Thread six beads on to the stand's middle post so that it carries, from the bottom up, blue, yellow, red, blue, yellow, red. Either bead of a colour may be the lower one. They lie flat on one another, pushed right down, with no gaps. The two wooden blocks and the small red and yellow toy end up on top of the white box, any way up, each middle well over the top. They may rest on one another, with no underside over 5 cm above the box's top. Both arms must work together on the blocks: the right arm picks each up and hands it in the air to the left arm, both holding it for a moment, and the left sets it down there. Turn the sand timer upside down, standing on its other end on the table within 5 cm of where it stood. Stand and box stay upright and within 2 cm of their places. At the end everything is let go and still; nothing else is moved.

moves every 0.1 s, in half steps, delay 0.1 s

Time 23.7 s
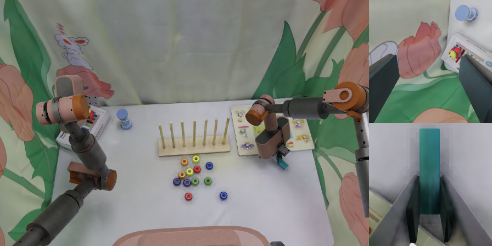C562 R583791360529590468426500432014e601662344 L421708381497577563504563423052e437729323

R500500500500500500486
R500474500
R500450500
R486420497498502502490
R470404493498504504490
R437408483494514510490
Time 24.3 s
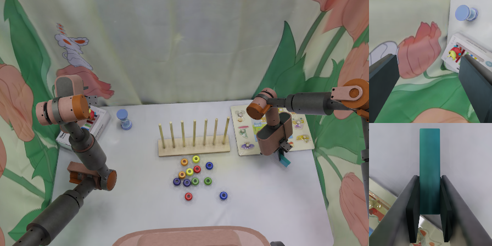C562 R580776360528590467425499433014e602655342 L421708381497577563504563423052e437729323

R413420474489522516490
R397428471487524519490
R391430467487522517490
R389432467487522517490
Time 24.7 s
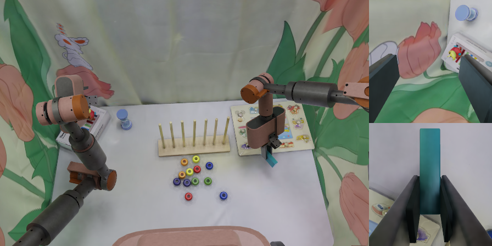C562 R563763354513589457417486446014e602649339 L421708381497577563504563423052e437729323

R387432467487522519490
R389432467487524519490
R389432467487524517490
R391432467485522517490
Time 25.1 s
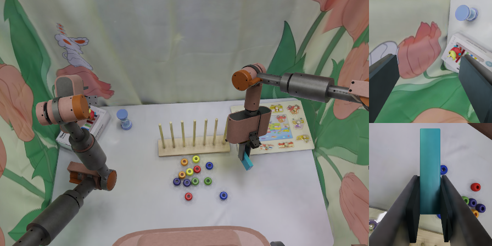C562 R541749347493585448412471463014e600647338 L421708381497577563504563423052e437729323

R389432465485522519490
R389434467487524519490
R389434469487524517490
R387434475487524517490
